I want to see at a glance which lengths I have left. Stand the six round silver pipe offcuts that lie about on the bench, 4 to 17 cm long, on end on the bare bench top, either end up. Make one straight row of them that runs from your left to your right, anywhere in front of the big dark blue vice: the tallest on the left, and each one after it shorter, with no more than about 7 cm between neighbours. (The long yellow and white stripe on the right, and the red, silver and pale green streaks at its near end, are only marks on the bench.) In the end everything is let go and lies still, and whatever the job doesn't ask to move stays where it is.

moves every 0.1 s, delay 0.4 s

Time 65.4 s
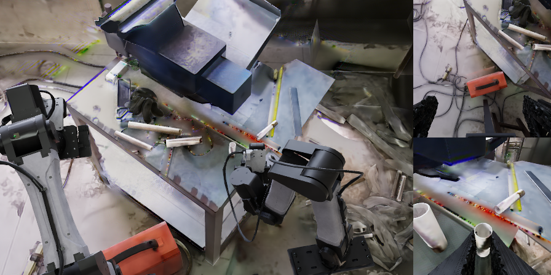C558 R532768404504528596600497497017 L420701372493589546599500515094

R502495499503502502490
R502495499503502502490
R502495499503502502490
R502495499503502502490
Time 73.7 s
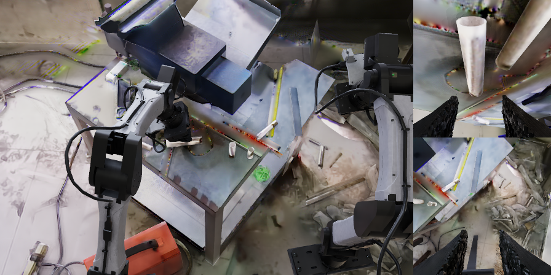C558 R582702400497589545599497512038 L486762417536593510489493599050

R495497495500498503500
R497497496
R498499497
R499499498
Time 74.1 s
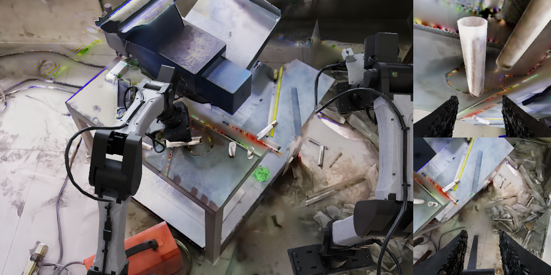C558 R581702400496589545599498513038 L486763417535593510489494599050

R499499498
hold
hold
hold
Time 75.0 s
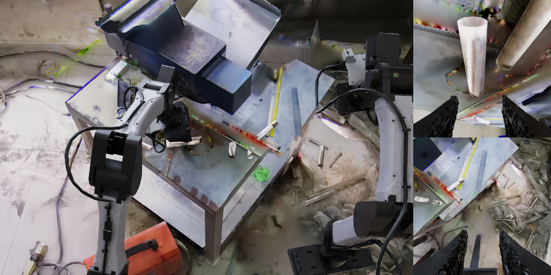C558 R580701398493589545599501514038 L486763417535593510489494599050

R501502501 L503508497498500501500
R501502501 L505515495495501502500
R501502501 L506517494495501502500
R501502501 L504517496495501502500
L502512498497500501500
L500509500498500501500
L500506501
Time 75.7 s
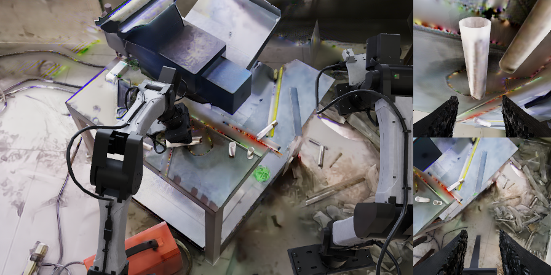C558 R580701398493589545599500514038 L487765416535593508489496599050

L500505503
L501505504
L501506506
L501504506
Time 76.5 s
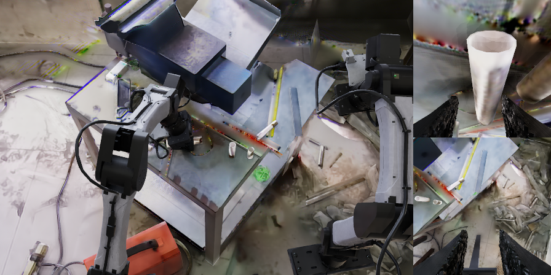C558 R580701398493589545599500515038 L487772414533594501490502600050

L500500502
L500500502
L500500502
L500500502
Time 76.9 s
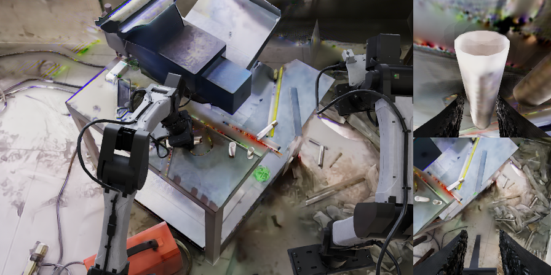C558 R580701398493589545599500514038 L488773415533594501490502600038

L500500502
L500500502
L500500502
L500500502
L500500502
L500500502
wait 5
L500500500500500500462
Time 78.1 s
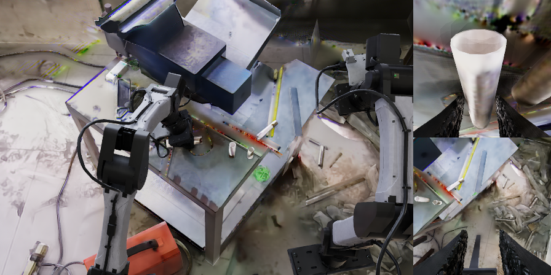C558 R580702398493589545599500514038 L488773416534594502490501600038

L500500500500500500462
L500500499499500500477
L500500499499500500477
L500500500500500500477
L498481498503500501490
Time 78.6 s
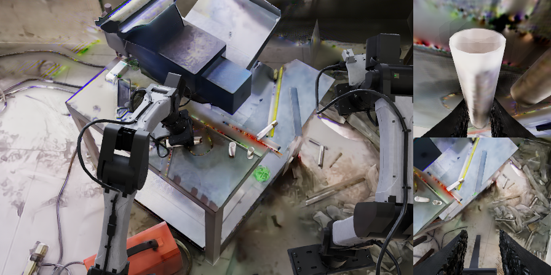C558 R580702398493589545599500514038 L488773416534594502490501600023

L496462496506500501490
L497452499513504505490
L498442503519507509490
L500446505523509512490
L499456506524511514490
L496469502523511517490
L493473503524511518490
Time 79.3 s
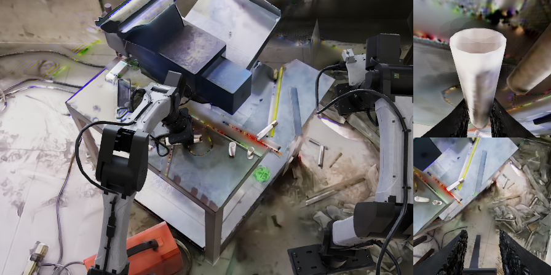C558 R580702398493589545599500514038 L488769416532595507491496600023

L493472503524511519490
L493468505526511519490
L493466508526511519490
L493467508526511519490
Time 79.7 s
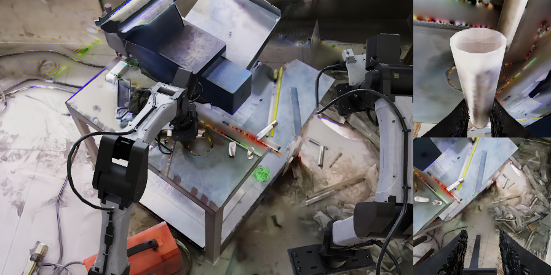C558 R580702398493589545599500514038 L490761415521596519504479598023

L492467509526511519490
L492468508526511520490
L492467508526511520490
L493466509527510520490
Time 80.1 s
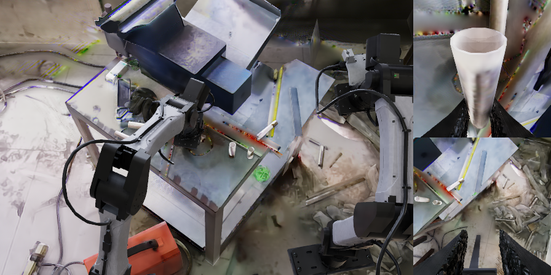C558 R580702398493589545599500514038 L490759412507594533522467592023

L493465510527510520490
L493464510527509520490
L493464511527509520490
L493463511527509521490
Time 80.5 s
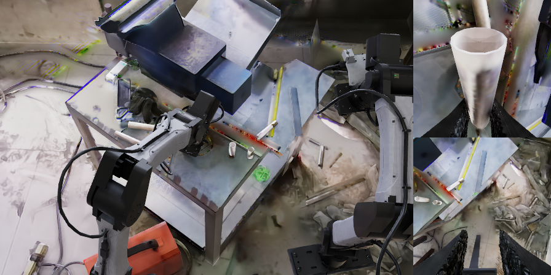C558 R580702398493589545599500514038 L490758410496588547541459581023

L494463510526508521490
L494462510526508521490
L495464510525507521490
L495467509525507522490
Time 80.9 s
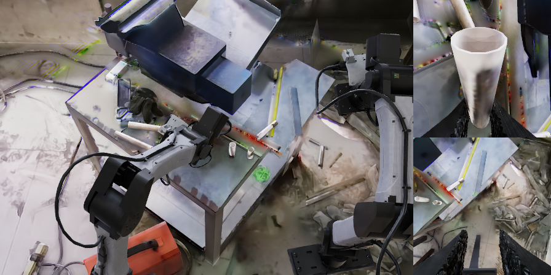C558 R580702398493589545599500514038 L489757408487578561559457568023

L496471508523506523490
L496476507522506524490
L497477507521505524490
L496480506520503525490
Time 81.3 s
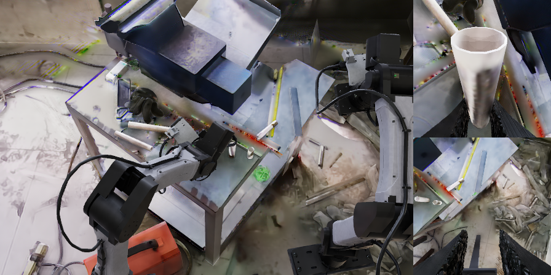C558 R580702398493589545599500514038 L489757408481565574576463553023

L498489504516501525490
L500495502513499524490
L500500503509498518490
L497501503506497511490
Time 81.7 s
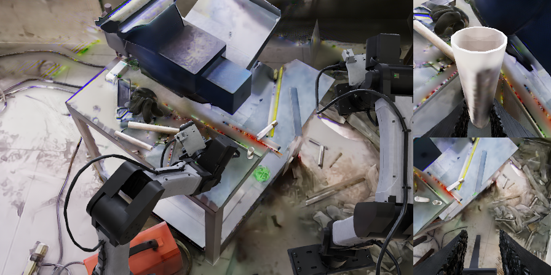C558 R580702398493589545599500514038 L490756407477549584589475539023

L495500504505496506490
L495498504505496504490
L496494504505496502490
L496493504505496501490
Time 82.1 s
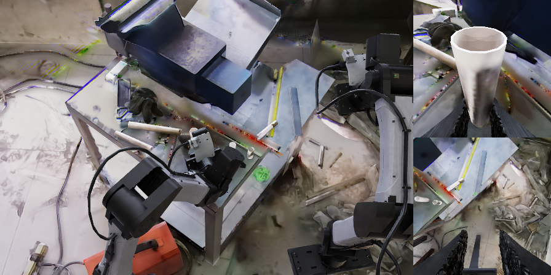C558 R580702398493589545599500514038 L492760407472538588594494533023

L496492504505496501490
L496494504505496501490
L496495503504497502490
L496495503503497502490
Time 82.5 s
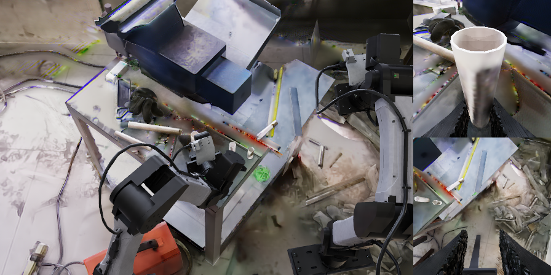C558 R580702398493589545599500514038 L492764407470538587594499533023

L496496503503497502490
L496496503503497502490
L496496503503497502490
L497496502503498501490
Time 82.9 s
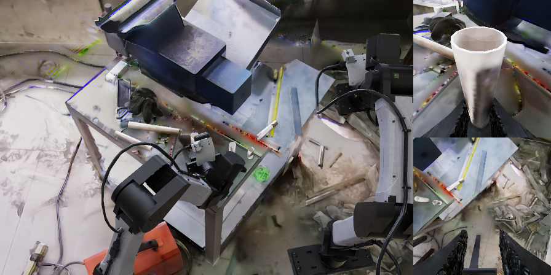C558 R580702398493589545599500514038 L491766407469538587594500533023

L497496502502498501490
L497496502
L498496502
L498496502
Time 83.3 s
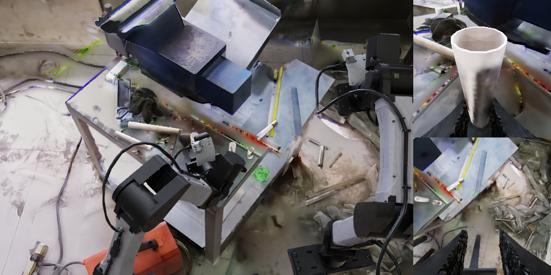C558 R580702398493589545599500514038 L491766407468537587594501534023

L498496502
L499496502
L500496502
L500496501
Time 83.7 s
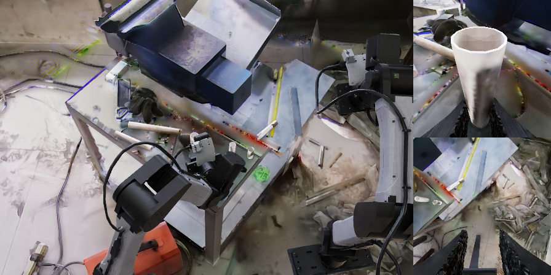C558 R580702398493589545599500514038 L491766407467536587594502535023

L500496501
L500497501
L501497501
L501497501
L501497501
L500498500
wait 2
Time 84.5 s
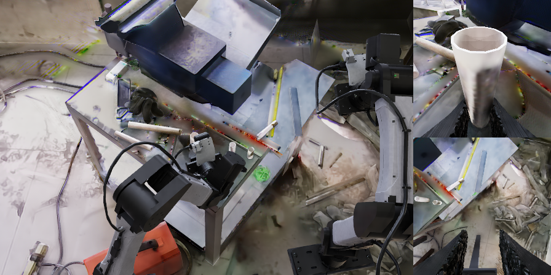C558 R580702398493589545599500514038 L491765407467536587594502535023

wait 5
L500502500
L500505500500500501490
L500506500
L500508500
L499509500498500502523
L499509499498500502523
L499510499498500503520
L500510499497501502500
L500510499497501502500
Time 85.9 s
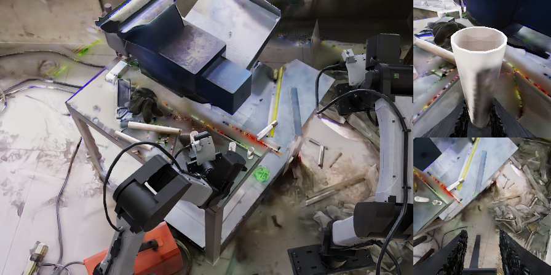C558 R580702398493589545599500514038 L491764408467535588594500535024

L500510499497501502500
L501509499498501502500
L501506499
L504493495500502499500
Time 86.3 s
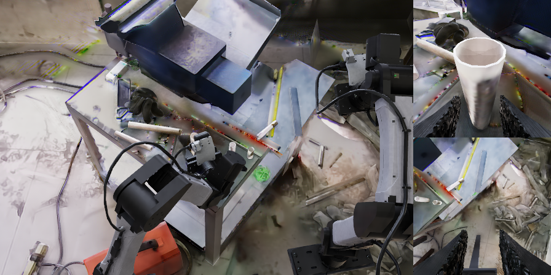C558 R580702398493589545599500514038 L491764408466534588593501536045

L507481491502504497500
L508473483503505496500
L510465475503507495500
L507467464500507495500
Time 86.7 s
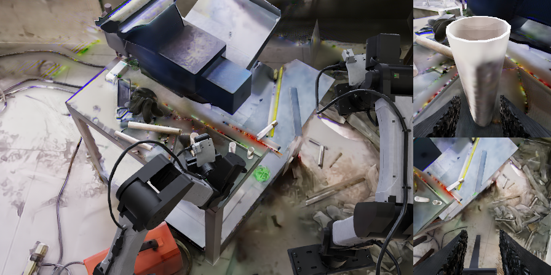C558 R580702398493589545599500514038 L490767407465535587593503536045

L502474457496505496500
L496484455493503497500
L495484459491504491500
L493480462491505485500
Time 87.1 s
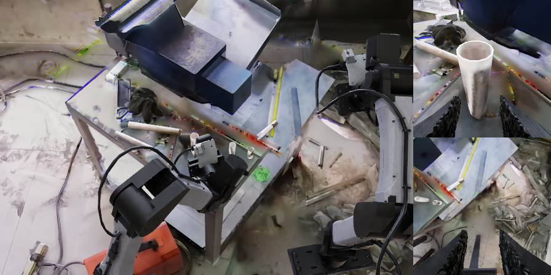C558 R580702398493589545599500514038 L493760404471533590595498532045

L487475472489502480500
L482473480486499477500
L478481489482495478500
L476484496480492479500
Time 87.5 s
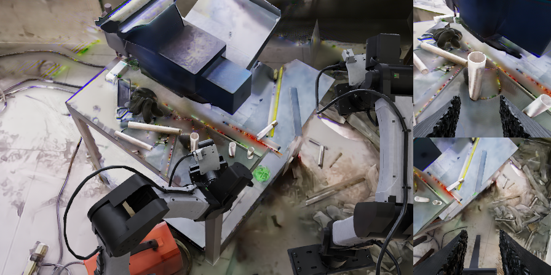C558 R580702398493589545599500514038 L496751394478537590596491527045

L476491501478489481500
L477499501476489482500
L479504503475488483500
L481511504474488484500
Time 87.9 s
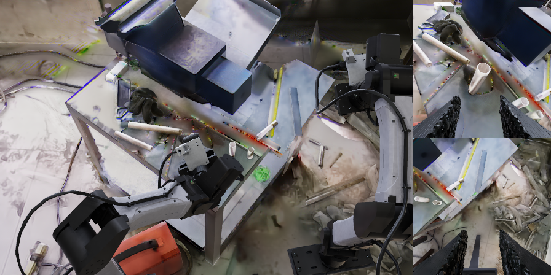C558 R580702398493589545599500514038 L492740391486548587591472530045

L483516504473488485500
L483517503473488484500
L485516503474487483500
L486515503474487482500
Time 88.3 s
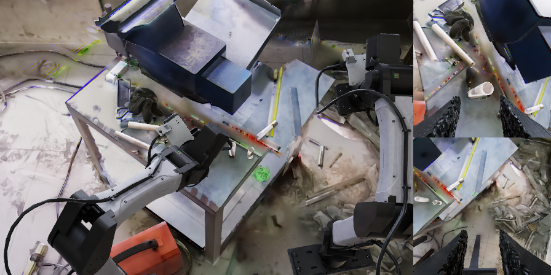C558 R580702398493589545599500514038 L486734397486564576579461547045

L488517503474487482500
L489519503474487482500
L491521503475487481500
L493522503475487480500
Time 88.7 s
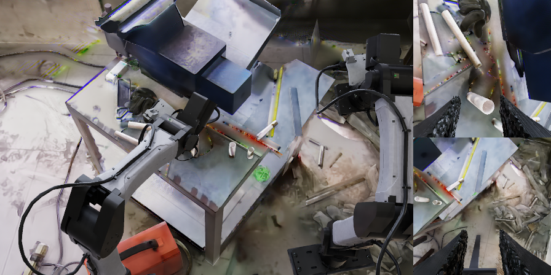C558 R580702398493589545599500514038 L481735405487579560565461565045

L494524504476487480500
L496524506477487479500
L497527508479488479500
L499529511481489478500
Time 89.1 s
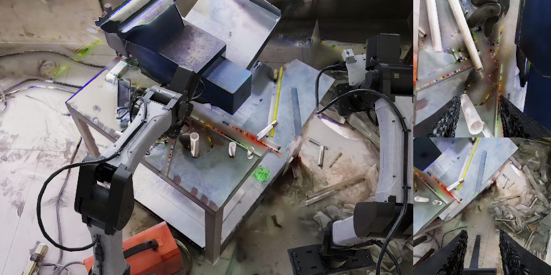C558 R580702398493589545599500514038 L476739414493590543548465580045

L502522502485492483500
L504522500488494486500
L506520497490496488500
L506519501493496489500
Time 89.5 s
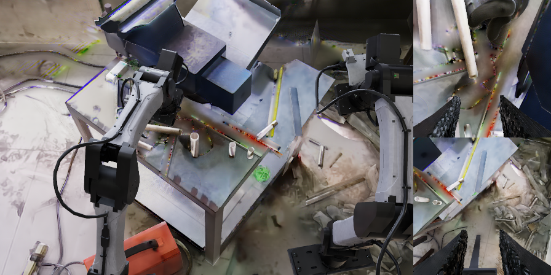C558 R580702398493589545599500514038 L473746423505595530531470590045

L502520503494496491500
L502514501495497492500
L504512499495498494500
L505509496495499495500
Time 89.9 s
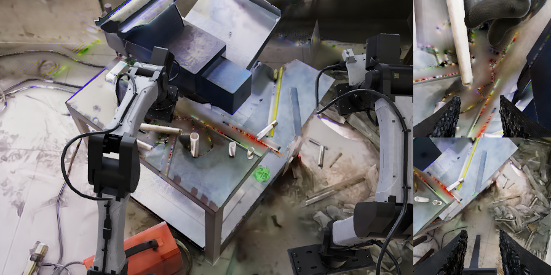C558 R580702398493589545599500514038 L473753427512596524523474594045

L505509494495499496500
L504510492494499496500
L504511492493499497500
L504513491493499497500
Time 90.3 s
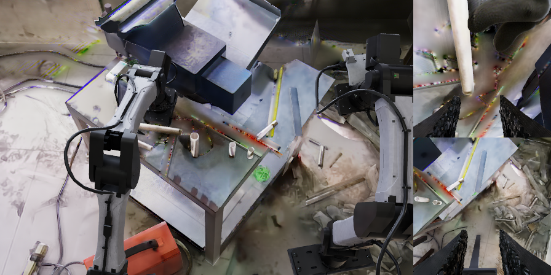C558 R580702398493589545599500514038 L472758428514597520521477595045

L504513490493499497500
L504509489493499497500
L504507489494499497500
L504507489494499497500
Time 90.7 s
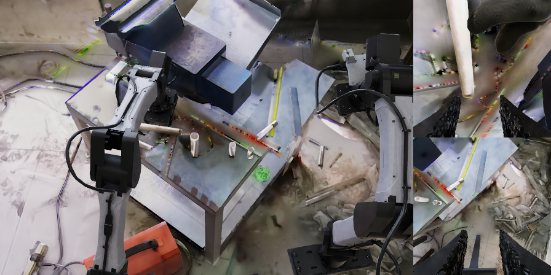C558 R580702398493589545599500514038 L472760429514597519521478595045

L504506489494499497500
L504506489494499497500
L504506489494499497500
L504505490495499497500
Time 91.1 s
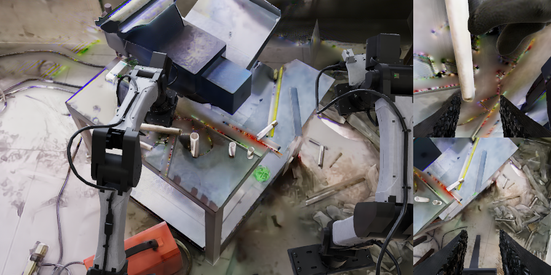C558 R580702398493589545599500514038 L472761429514597518521479595045

L503505491495500498500
L501504491495500499500
L500504492496500500500
L499502495
L499500498
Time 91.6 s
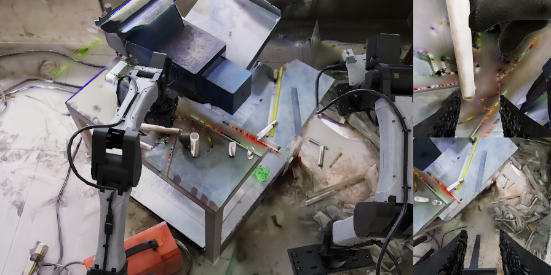C558 R580702398493589545599500514038 L473761428516597517520480596045

hold
hold
hold
hold
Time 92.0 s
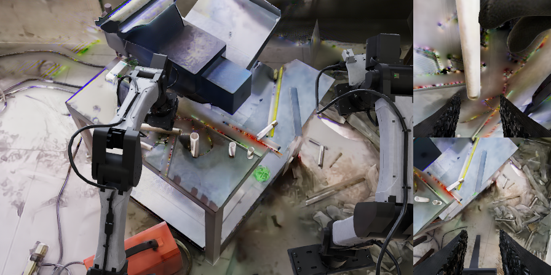C558 R580702398493589545599500514038 L473762427516598514520483597045

L499508500499501500500
L497515501498501500500
L497516501
L497519501497501500500
L497517502
L497516503498501500500
L498511503
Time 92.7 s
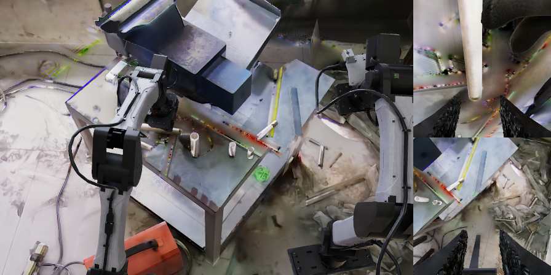C558 R580702398493589545599500514038 L473764426516598512520484597045

L497510503
L497507504500500500500
L497508504
L497508504500500500500
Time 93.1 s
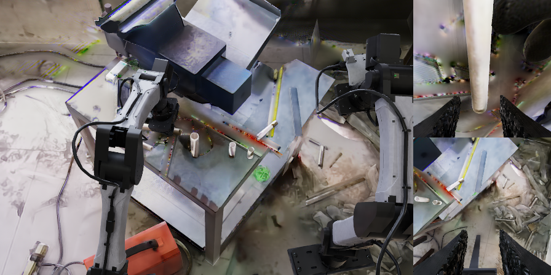C558 R580702398493589545599500514038 L473769425516598508520489597045

L497508504500500500482
L497508504500500500482
L497505505500500500490
L498503505
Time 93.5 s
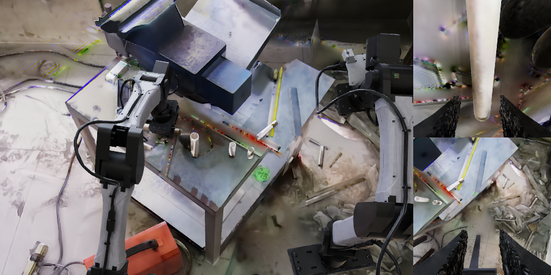C558 R580702398493589545599500514038 L473771425515599507520490598045

L497501506
L497499506
L498499506
L498499506
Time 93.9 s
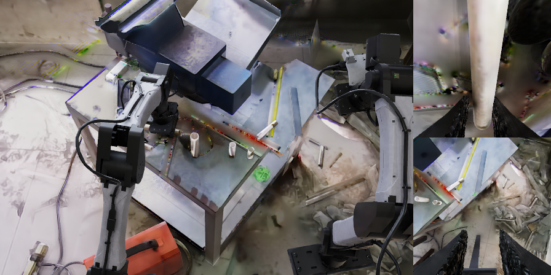C558 R580702398493589545599500514038 L473773424515599505520492598027

L498499505
L498499503
L499499502
hold
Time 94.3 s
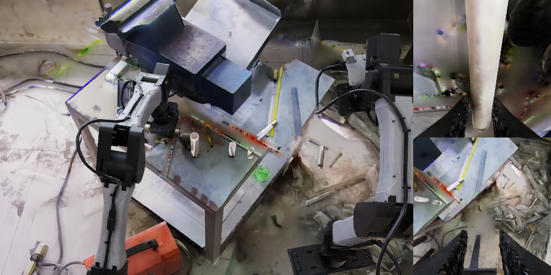C558 R580702398493589545599500514038 L473773425515599505520492598027

hold
hold
hold
L500499500501501500472
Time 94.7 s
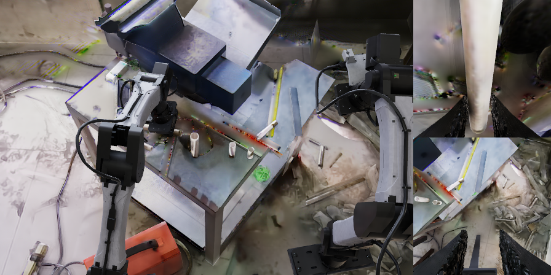C558 R580702398493589545599500514038 L472773426515599506519492598027

L500500500501500500472
L500499500501500500480
L500500500501500500480
L500500500501500500480
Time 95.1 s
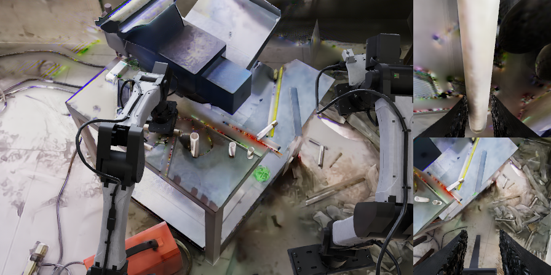C558 R580702398493589545599500514038 L472773426515599506520491598024

L499480498504500500490
L498461495507500500490
L496448500513503502490
L495435509521505505490
L492436512526507509490
L488445511528508513490
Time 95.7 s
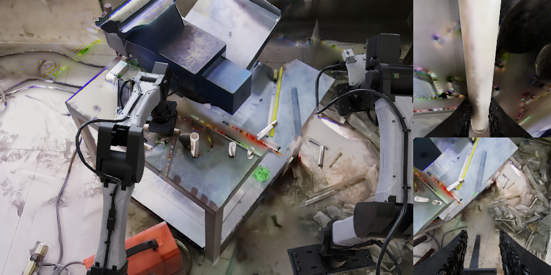C558 R580702398493589545599500514038 L472773425515599506520491598020

L484458505528508516490
L486465501528509517490
L488466500528509518490
L489463503530509519490
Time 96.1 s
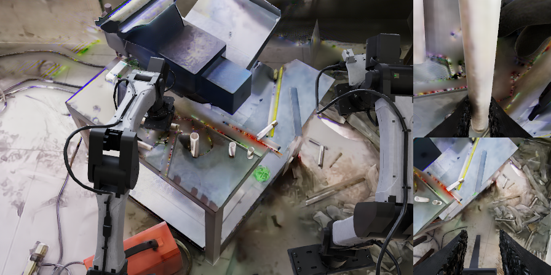C558 R580702398493589545599500514038 L470761423513598516524481595020

L489462506531507519490
L489463506531506520490
L490463507531506520490
L490463507531505520490
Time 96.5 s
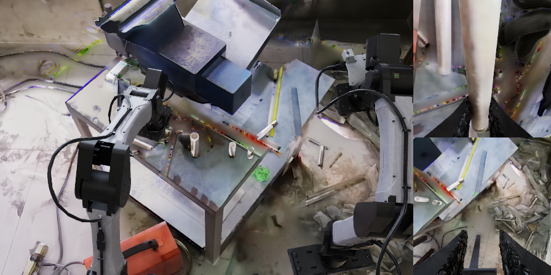C558 R580702398493589545599500514038 L465758417502595530537471588020

L491462507532504520490
L492460507532503520490
L493459508533503520490
L493457508533502520490
